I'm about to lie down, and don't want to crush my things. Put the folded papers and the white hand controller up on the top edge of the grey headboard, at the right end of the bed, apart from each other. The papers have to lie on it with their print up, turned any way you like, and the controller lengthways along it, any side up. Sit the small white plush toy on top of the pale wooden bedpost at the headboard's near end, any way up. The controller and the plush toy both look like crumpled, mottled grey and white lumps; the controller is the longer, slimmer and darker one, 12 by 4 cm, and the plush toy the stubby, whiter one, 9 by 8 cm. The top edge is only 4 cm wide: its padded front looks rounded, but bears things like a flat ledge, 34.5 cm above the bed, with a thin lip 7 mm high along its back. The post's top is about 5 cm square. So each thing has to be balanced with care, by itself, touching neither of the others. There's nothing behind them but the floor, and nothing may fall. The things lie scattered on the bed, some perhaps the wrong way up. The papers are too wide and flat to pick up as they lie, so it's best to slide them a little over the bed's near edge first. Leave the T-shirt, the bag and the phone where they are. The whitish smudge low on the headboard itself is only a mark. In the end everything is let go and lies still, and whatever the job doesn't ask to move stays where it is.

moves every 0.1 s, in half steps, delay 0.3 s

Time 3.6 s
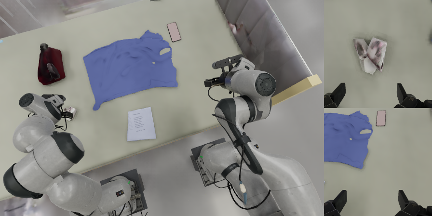C574 R561709349484587546595501532089e597662201 L344786316498600500600502497090e410647250

L504494506
L502496505
L503498503
L502500501
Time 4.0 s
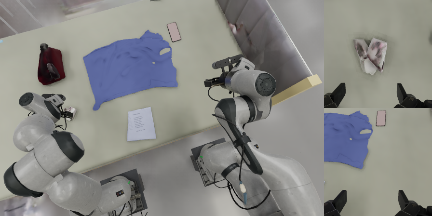C574 R561709349484587546595501532089e597662201 L344786317498600500600502497090e410647250

hold
hold
hold
hold
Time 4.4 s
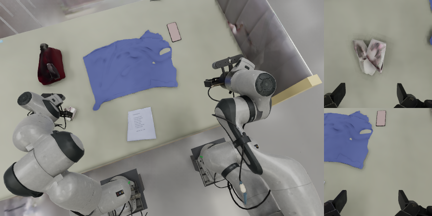C574 R561709349484587546595501532089e597662201 L344786317500600500600500496090e410647250

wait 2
L497506520500494500500
L496514539500488500500
L495526554500482500500
L494538557500478500500
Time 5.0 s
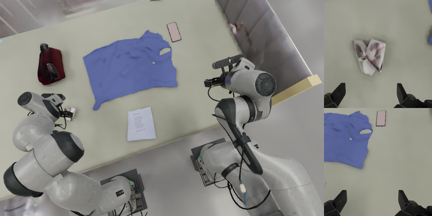C574 R561709349484587546595501532089e597662201 L344786317500600500600500496090e410648251

L494550545497482501500
L493556530497486501500
L494542517499490502500
L493538512499492504500
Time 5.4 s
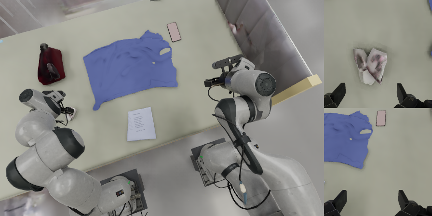C574 R561709349484587546595501532089e597662201 L344789323501600501600499502090e409650254

L490532509501494504500
L490530509502494505500
L490524509504494506500
L490522509504494506500
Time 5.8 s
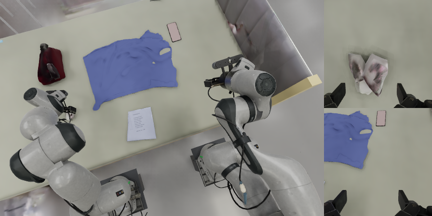C574 R561709349484587546595501532089e597662201 L344796325503600499600498504090e407655259

L490520509504496506500
L490520509504496506500
L490522509504496506500
L490522509502496505500
